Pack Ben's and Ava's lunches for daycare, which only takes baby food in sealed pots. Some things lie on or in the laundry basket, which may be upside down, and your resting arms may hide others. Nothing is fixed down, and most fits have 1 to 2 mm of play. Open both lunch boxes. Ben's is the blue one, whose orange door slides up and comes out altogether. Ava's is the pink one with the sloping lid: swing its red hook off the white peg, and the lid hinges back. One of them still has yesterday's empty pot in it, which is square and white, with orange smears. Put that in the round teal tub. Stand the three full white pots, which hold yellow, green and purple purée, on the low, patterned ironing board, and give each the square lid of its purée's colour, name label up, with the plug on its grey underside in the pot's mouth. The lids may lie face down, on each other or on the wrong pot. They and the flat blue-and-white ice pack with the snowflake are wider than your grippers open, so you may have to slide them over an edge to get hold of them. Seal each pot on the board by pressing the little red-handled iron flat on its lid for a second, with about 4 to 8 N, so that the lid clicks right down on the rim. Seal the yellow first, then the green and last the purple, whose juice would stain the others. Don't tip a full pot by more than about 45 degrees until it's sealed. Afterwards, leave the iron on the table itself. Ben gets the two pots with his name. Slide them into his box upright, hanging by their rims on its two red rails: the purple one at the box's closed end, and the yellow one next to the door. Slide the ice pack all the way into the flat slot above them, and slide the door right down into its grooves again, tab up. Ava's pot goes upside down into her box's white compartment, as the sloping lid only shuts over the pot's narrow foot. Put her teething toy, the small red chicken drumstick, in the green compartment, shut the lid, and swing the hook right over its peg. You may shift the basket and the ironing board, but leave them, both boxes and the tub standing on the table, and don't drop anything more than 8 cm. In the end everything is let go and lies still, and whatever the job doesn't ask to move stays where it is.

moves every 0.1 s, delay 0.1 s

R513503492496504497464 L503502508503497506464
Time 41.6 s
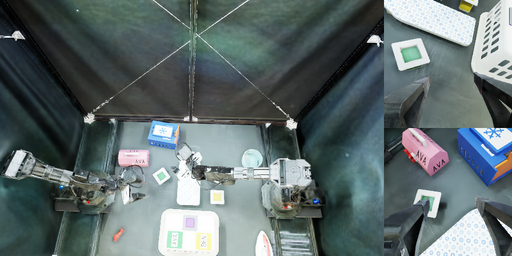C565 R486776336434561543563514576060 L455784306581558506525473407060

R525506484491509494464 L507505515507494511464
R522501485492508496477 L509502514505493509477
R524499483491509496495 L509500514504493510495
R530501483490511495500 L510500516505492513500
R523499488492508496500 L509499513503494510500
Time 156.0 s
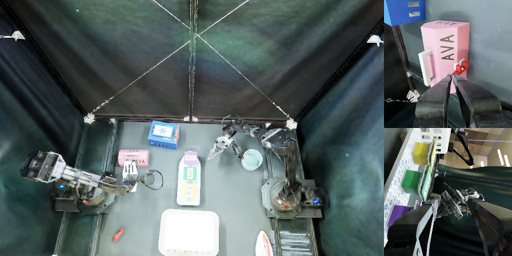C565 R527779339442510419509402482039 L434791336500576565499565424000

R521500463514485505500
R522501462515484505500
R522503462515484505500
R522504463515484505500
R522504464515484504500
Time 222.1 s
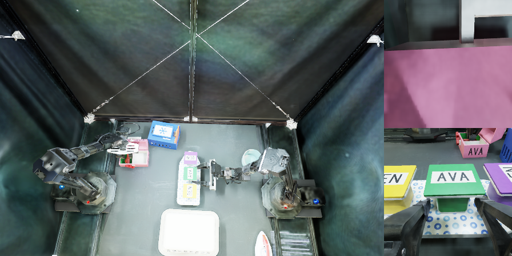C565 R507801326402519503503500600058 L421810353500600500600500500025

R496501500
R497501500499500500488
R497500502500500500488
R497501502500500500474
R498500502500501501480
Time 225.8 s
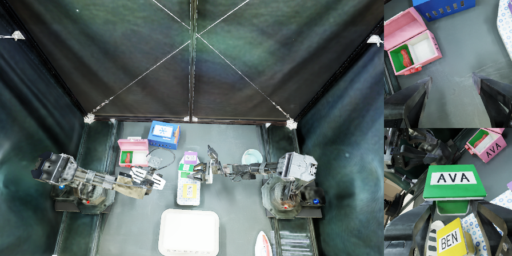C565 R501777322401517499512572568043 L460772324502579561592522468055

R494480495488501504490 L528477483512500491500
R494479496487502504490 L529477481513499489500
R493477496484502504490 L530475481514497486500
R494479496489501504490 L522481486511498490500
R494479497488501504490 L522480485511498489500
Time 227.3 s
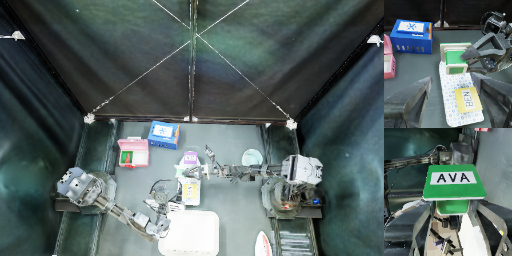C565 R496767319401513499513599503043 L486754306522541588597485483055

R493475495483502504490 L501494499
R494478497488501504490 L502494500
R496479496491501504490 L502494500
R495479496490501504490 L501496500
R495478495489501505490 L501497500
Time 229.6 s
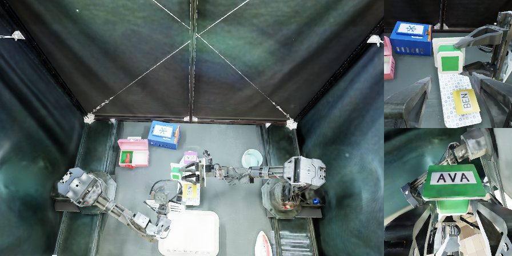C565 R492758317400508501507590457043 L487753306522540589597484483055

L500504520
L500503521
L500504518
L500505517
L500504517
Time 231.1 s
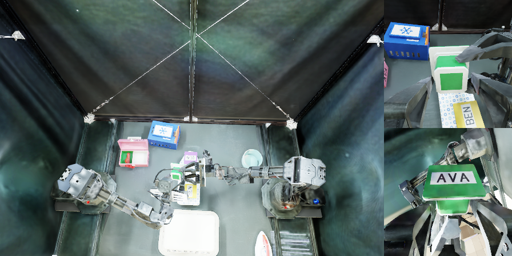C565 R492758317400508501507590457043 L489758316523541588597483483047

L500501501500500500482
L500502502500500501482
L501501501500500501485
L500502501500500501485
L501502501500500500485
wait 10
R500500500500500500515
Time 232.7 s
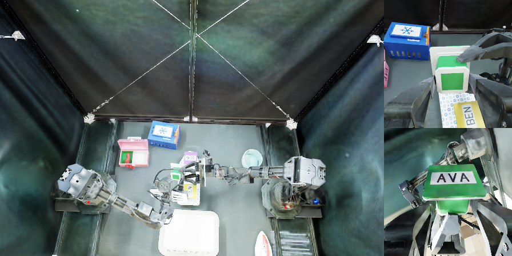C565 R492758317400508501507590458043 L489758316522541588597483483044

R500500500500500500515
R500500500500500500511
L498498502
L498498501
L498498500
L498498500
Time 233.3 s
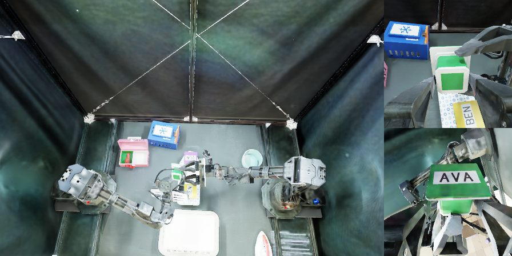C565 R492758317400508501507590458056 L489758316523541588597483483044

R515501501
R530503502499501498500
R530505504
R530509512500502498469
R531511517502501499469
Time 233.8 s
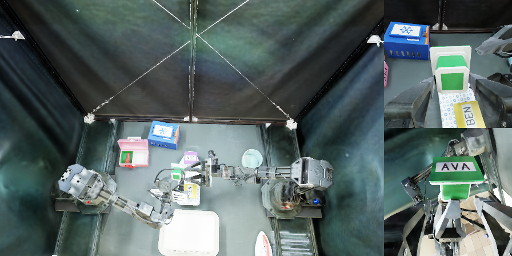C565 R500757317400508500507591458045 L489758316522541588597483483044

R520514529504500500481 L498498501
R507518537506500501500 L497497503
R499522539506500500500 L497496504
R496522539506500500500 L492503508496499501490
R496521540507500500500 L486510512491499502490
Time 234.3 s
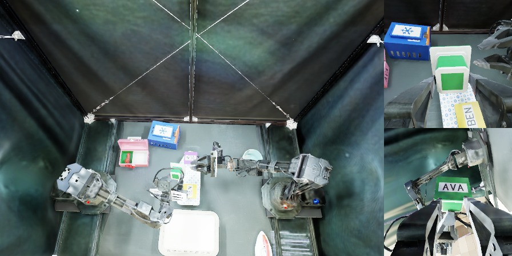C565 R504762331400506501505594466027 L488758317523542588597483483044

R497522542507500500500 L482515515488499503490
R498517529505500500500 L487511511491500502490
R498517529504500500500 L486512510491500503490
R497518532505500501500 L483514511489500503490
R497521540507500501500 L481516514487500503490
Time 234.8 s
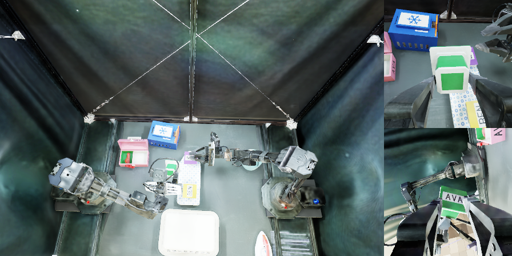C565 R502768344400504499504597475027 L481763322520556580598484487044

R499515531505501500500 L486512511491499503490
R500515531504501500500 L486513510491499503490
R498517533505500501500 L484515510490500503490
R498520540506500501500 L481517513488500504490
R500515532504501500500 L487512510491500503490
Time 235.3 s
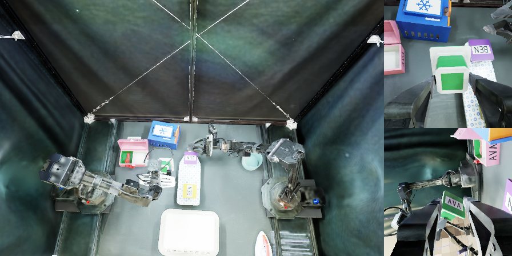C565 R501773356400502499502599483027 L474767327518567572598485490044

R499514530505501500500 L487513510491500503490
R498517533506500501500 L484515510489500503490
R498519539507500501500 L482517512487500503490
R501514532505501501500 L487513510491499502490
R501514531504501501500 L488514509491499502490
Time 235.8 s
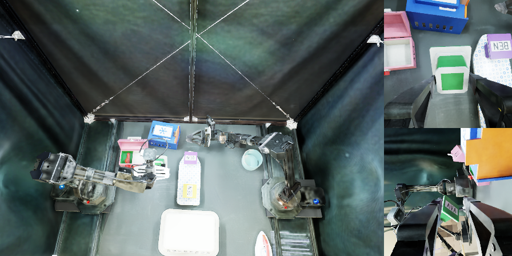C565 R500780370400501499501600492027 L466772332514578561599487493044

R499516534505500501500 L485516509489500504490
R498519540507500501500 L481518513487500504490
R501512532505501501500 L487514509490499502490
R503508518 L484516511488499502490
R502503507 L479520514485500504490
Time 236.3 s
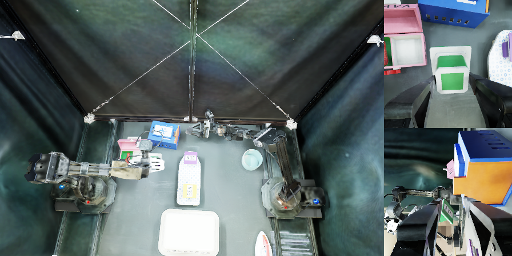C565 R499785383400499499499600500027 L459777337511588547599490495044

R501502503 L482517513488499503490
R501501502 L481517514486497503490
R501501503 L479520513483499503490
R501501503 L483517512487498502490
R501501502 L483517512487497502490
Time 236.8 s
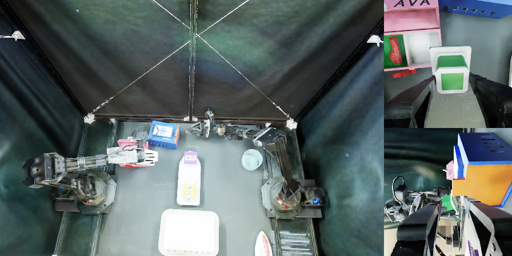C565 R499786383400499499499600500027 L448784345505596528600495499044

R501500502 L486518508487500503490
L484521510487498504490
R501500502 L488518508490498503490
L491515506491499502490
L493512505491499502490
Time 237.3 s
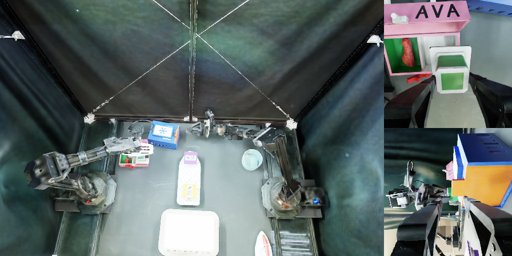C565 R499786383400499499499600500027 L442789348502599514600498499044

L493511506492499502490
L496508506493499501490
L498507505494499500490
L500506506495499499490
L500505506495499499490
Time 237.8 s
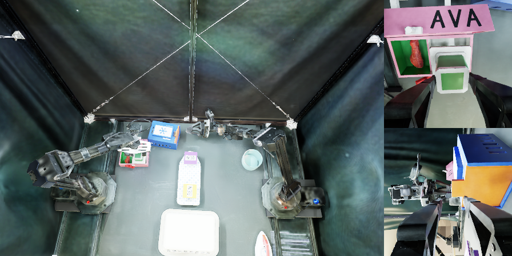C565 R499786383400499499499600500027 L438791350499600505600501500044

L500505507495499500490
L503503505497499499490
L504503503
L506502502
L506502502
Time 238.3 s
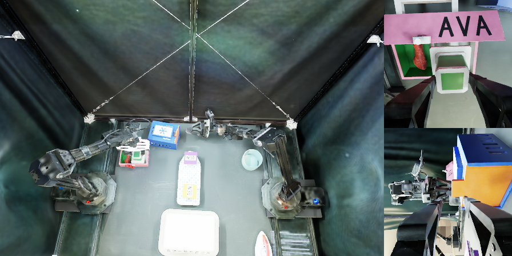C565 R499786383400499499499600500027 L437792351499600502600501501044

L505502502
L505502502
L505501502
L503501502
hold
hold
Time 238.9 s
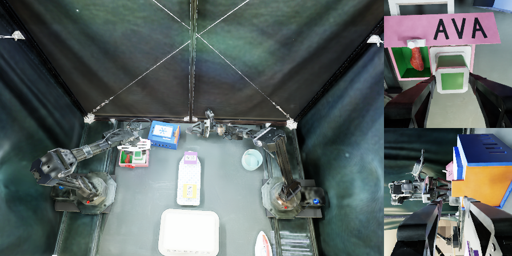C565 R499786383400499499499600500027 L438793351500600501600500501044

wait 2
L499504499499500501490
L497509497
L497511497
L496512497
L496514497
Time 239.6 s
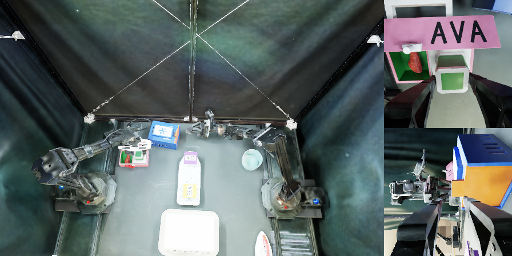C565 R499786383400499499499600500027 L438795352500600501600500501044

L495516496
L495518496
L495518496
L495514496
L496512496
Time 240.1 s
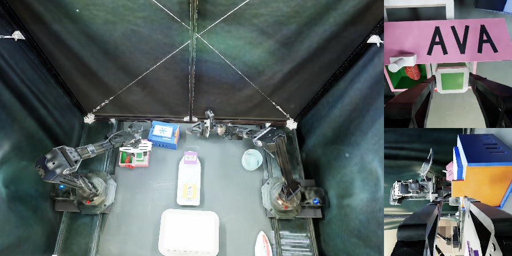C565 R499786383400499499499600500027 L438800352500600501600500501044

L495512496
L495513496
L495512495
L497507497
L498502499
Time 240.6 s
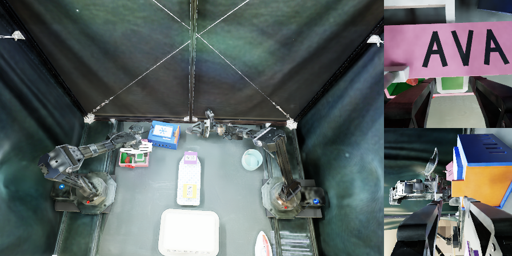C565 R499786383400499499499600500027 L438804352500600501600500501044

L498501499
L498501499
L498501499
L498501499
L498501499
L498501499
L498502498
L499501498
L498501499
L499501499
L499501499
L499501499
L499501499
hold
L499501499
hold
L499501499
hold
L499500499500500500514
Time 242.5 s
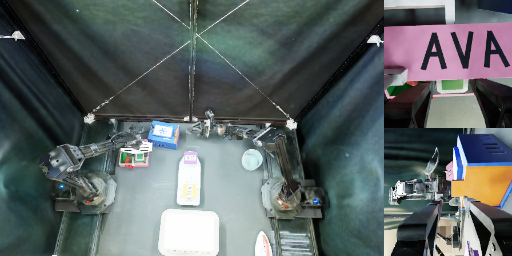C565 R499786383400499499499600500027 L438804352500600500600500501044

L499501499500500500508
L500500500501500499505
hold
L502499501
L502498501
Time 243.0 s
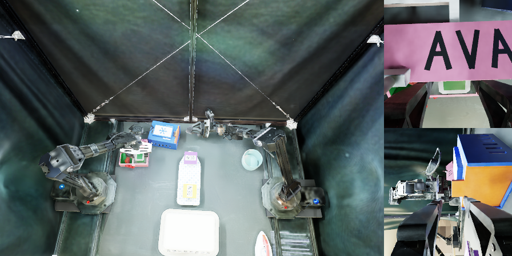C565 R499786383400499499499600500027 L438804351499600500600501501052

L502483501
L501469500501500498500
L501457507503500498460
L500452513505500498460
L497450520505500499462
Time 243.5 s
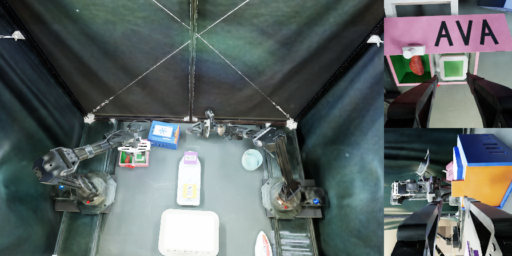C565 R499786383400499499499600500027 L437795352499600501600501501029

L494450524505500500481
L491452531506500500500
L489453537507500499500
L490472534506500499500
L493489527505500499500
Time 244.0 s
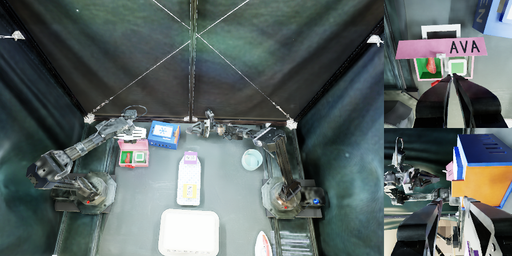C565 R499786383400499499499600500027 L433777362499600508600501500000

L496500520504500499500
L499502518503500499500
L499502515
L499501513503500499500
L500500513503500499500
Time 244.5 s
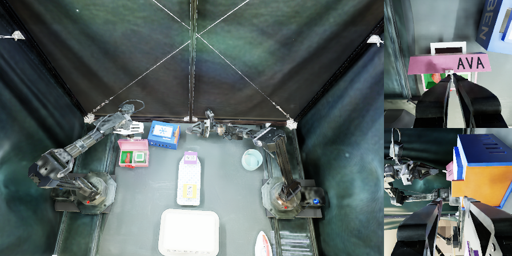C565 R499786383400499499499600500027 L430777369499599511600501501000

L500502512
L499502511
L499501510
L500499508
L501498506
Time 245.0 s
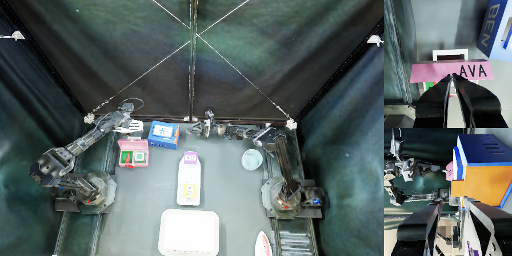C565 R499786383400499499499600500027 L429779372499599512600500501000

L502498505
L503497505
L502497505
L502497505
L502498504
L502498503
hold
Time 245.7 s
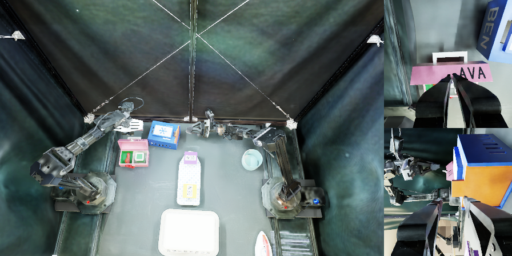C565 R499786383400499499499600500027 L430778373500599513600500500000

hold
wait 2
L500506500
L500513500
L499520499
L497523498
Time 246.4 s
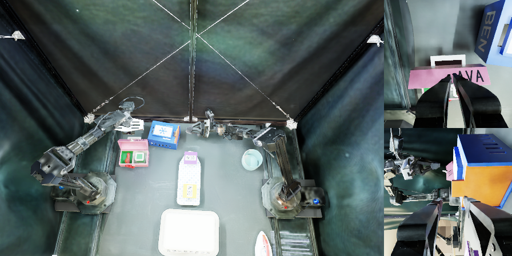C565 R499786383400499499499600500027 L431780374501599514600499500000

L498514497500500501500
L499505496501500500500
L498500484
L498498473499500500500
L500497465
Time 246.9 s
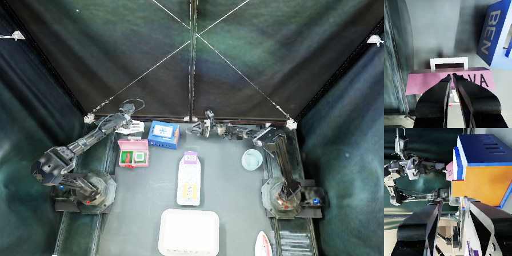C565 R499786383400499499499600500027 L430782372501599516600499500000

L500498462
L500502462
L499505462
L499510463
L498514462
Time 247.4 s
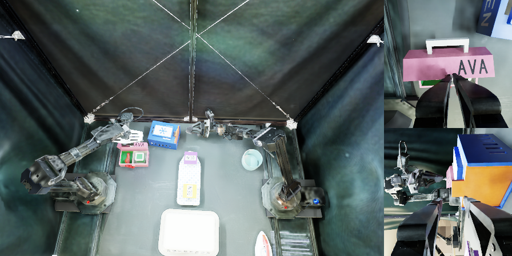C565 R499786383400499499499600500027 L431782358502599516600498501000

L498518465
L498521467
L498525470
L498528473
L496532476498501502500
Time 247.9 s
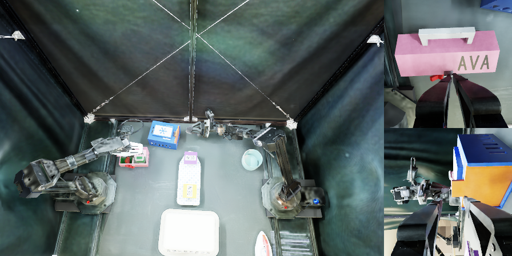C565 R499786383400499499499600500027 L431788347502599516600498501000

L496536479497501503500
L495534484497500503500
L495528487498500503500
L495523490
L495521492
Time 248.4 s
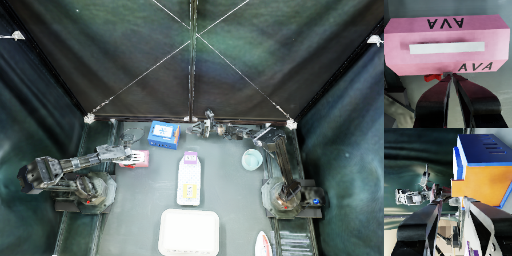C565 R499786383400499499499600500027 L431800341501599514600499501000

L495515493
L494510494
L497504496500500500500
L499500498500500499500
L496490494
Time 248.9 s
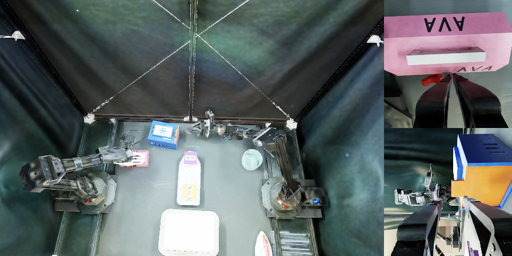C565 R499786383400499499499600500027 L432802341502599515600498500000

L492481489
L490476486499501502500
L490475485498501503500
L493484490498501503500
L496494494
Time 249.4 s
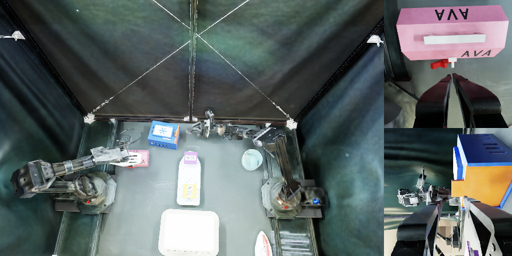C565 R499786383400499499499600500027 L429793338501599514600499501000

L498500497
L499501497
L499501497
L500501497
L500501498
hold
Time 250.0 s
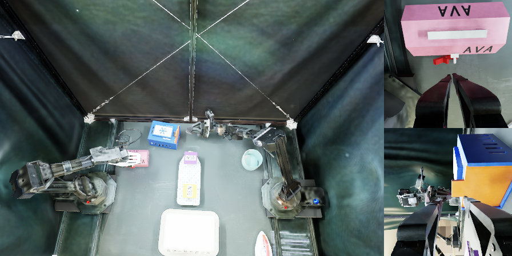C565 R499786383400499499499600500027 L428792337500599513600500501000

hold
hold
L487508501
L474515502500499501500
L467520503
L466520504
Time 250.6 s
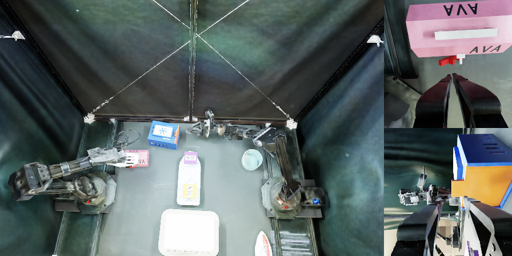C565 R499786383400499499499600500026 L423795337500599514600500499000

L474522503499498502500
L480525501498498502500
L488526499
L492526498
L497516499
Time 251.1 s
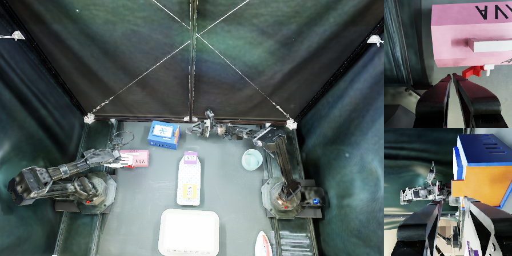C565 R499786383400499499499600500026 L417803338499599513600501500000

L499507500500500501500
L502499500
L506495499500499500500
L509492500
L510491500
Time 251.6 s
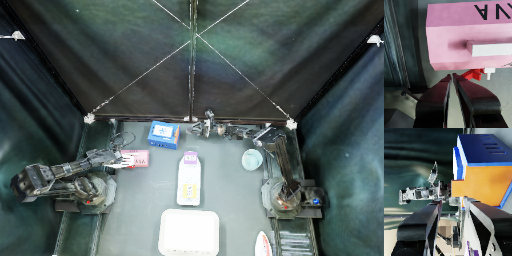C565 R499786383400499499499600500026 L418804338499599513600501500000

L511492500
L512492500
L513493500
L514494500
L512496500
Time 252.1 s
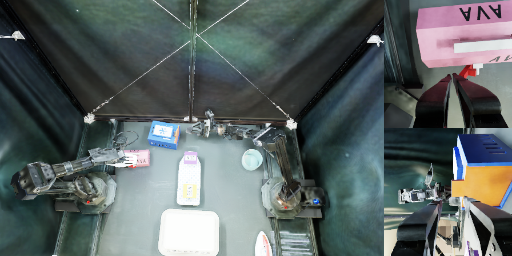C565 R499786383400499499499600500026 L422800338499599513600501500000

L511498500
L507499500
L503500500
L502498501501499499500
L501496502501498498500
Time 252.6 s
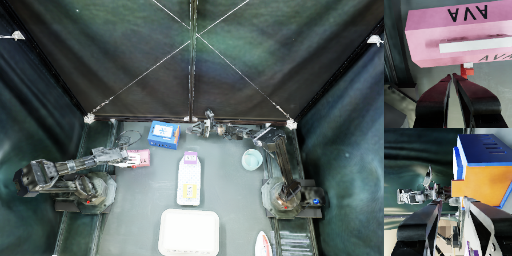C565 R499786383400499499499600500026 L426800338499599513600501500000

L498490500
L494486498
L492483497
L492482497500500500500
L494488499
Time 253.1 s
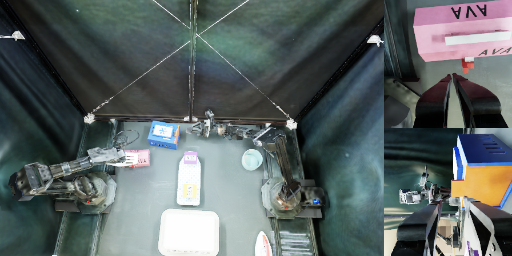C565 R499786383400499499499600500026 L424794337500599514600500500000

L497495500
L499498502
L499499502
L499500502
L499499502
hold
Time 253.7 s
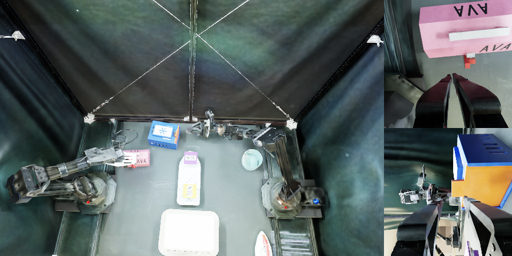C565 R499786383400499499499600500026 L423793337500599513600500500000

hold
hold
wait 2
L501510500499498502500
L502520500498495503500
L501525499499496502500
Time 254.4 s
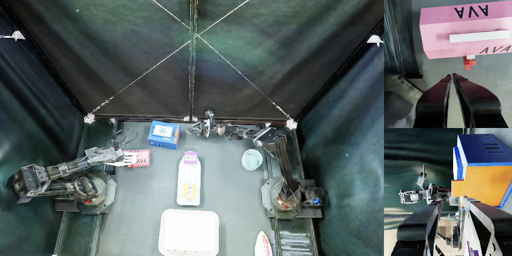C565 R499786383400499499499600500026 L424795338499599513600501503000

L498526498
L498517498
L499508499
L503503498500500501500
L507501499
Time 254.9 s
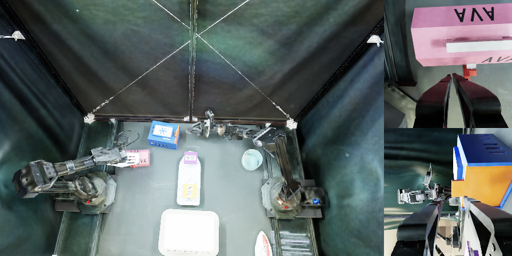C565 R499786383400499499499600500026 L425800338498599513600501505000

L510499499
L510498499
L506500498
L504500499
L504498499501500498500
